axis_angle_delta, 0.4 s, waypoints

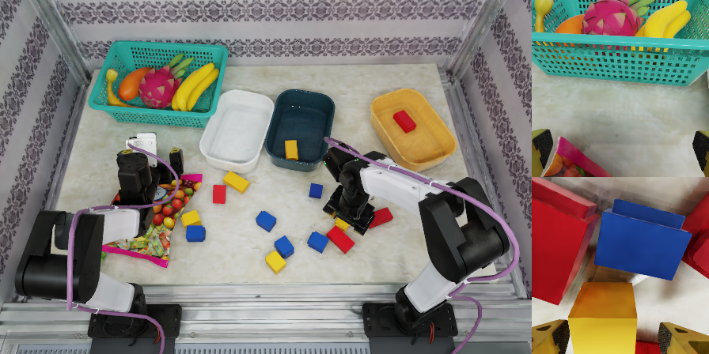R 229 -185 29, -2 -1 -100, -60 -80 2, 55. L 386 290 108, 93 5 -37, 4 -100 -4, 93. Camera -167 2 953, 49 1 -87, 0 -100 -1

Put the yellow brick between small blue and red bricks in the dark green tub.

right position: 0.3 0.2 -0.5; rotation: 0.34 -0.59 -0.74 0.4; gripper: 5.6
left rotation: -0.06 -0.96 0.26 0.1
